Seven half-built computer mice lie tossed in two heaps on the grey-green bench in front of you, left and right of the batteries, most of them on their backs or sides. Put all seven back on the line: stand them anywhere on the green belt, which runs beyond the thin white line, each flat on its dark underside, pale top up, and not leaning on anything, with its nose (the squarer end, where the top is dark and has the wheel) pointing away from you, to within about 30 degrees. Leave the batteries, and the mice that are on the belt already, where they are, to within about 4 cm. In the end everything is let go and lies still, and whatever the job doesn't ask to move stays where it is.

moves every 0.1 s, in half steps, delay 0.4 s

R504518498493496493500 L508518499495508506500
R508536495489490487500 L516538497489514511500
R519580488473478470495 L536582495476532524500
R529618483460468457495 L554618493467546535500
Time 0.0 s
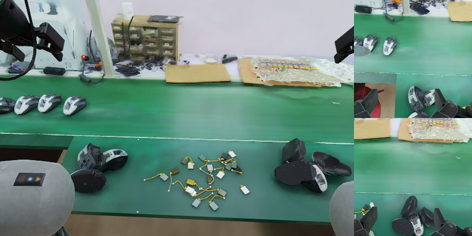C543 R603567371503588548600499497089e585519220 L419569374501588547600499500089e438518225

R534650481447460448492 L570650494457560542500
R538666481439456443500 L576664495451568542500
R543672482433452446493 L578672499447574539500
R545674486429450448500 L579674503445576535500
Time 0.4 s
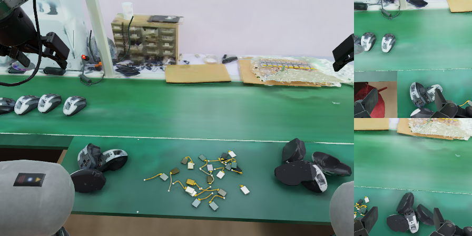C543 R604573369507590543600491503086e585517222 L421576373499591541600505492089e438516227

R549676490426450452493 L579676505440578531500
R552678494424450456500 L581676509438578527500
R552672498429456466494 L575670514439572519500
R551664504433462474500 L570666516443566515500
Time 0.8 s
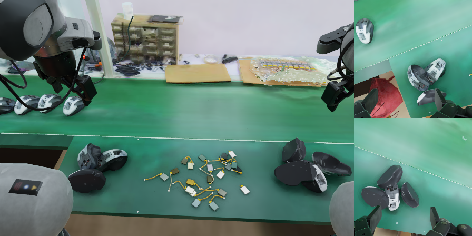C543 R609597364526595518591470529077e584506236 L432599370489597520589519458089e434505241

R551640508452474484500 L546650516457548508500
R551622510469484491500 L525634514470534505500
R541590513486494497500 L509600513482520502500
R533562513 L499570514492512501500
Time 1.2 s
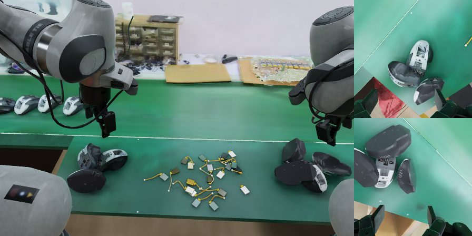C543 R616621358546588493572467561070e583494265 L441624367478598497565512425089e435493271

R521532516 L497536516498506500500
R515512517 L498514518
R509502515 L500500518
R509498513506500499500 L500496518
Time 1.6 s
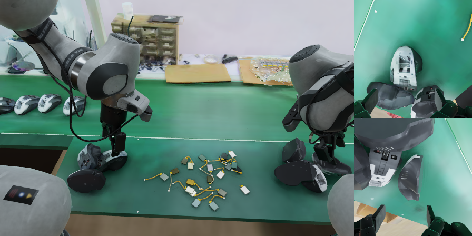C543 R622639357552583481564476573068e586492292 L445644366474595485551500414089e438493298

R507498513 L499496516
R507500511 L499496514
R507500511 L499496514
R507500511506502499500 L499496514
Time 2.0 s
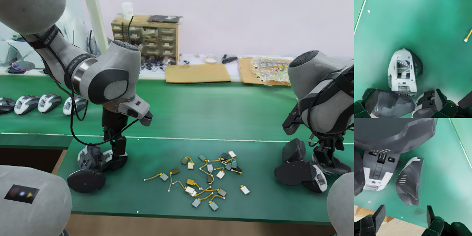C543 R623642357552583480564477573069e587493297 L445647366474595484550499413089e438494303

R507500511 L499496514
R507500511 L499496514
R507500511 L499498512
R507500511 L499500508
R505500510
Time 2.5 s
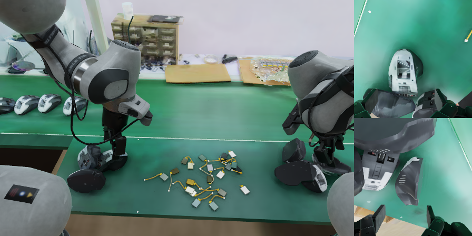C543 R623642357552583480564477574069e587493297 L445647367474595484550499413089e438494303

R504500506
hold
hold
hold
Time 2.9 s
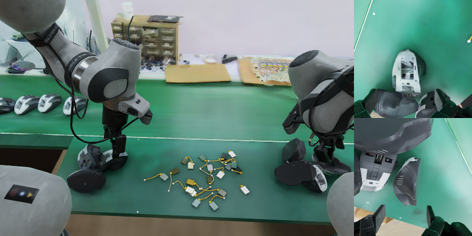C543 R624641358553583481564476573069e587493297 L445647368474595485549500413089e438494303

hold
hold
hold
hold
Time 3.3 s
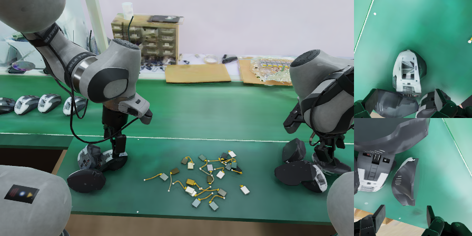C543 R624641359552583482564475572069e587493297 L445647368474595486549501413089e438494304

hold
R502516498500498504500 L502512500
R508528497503494510500 L502526498
R519554490503494512500 L497554494500500498500
R529576483503494514500 L493578491
R532580479501496512500 L489584485
R530578479499498508500 L486582481
R521558484 L489562485
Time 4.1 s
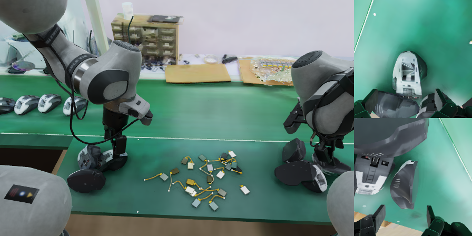C543 R625643360551585484563475573069e588493298 L445648369473595486549501413089e438494306

R516540495 L491544491
R508520503 L496522496
R506508505 L498508502
R504500506502500500460 L498500504502500500460
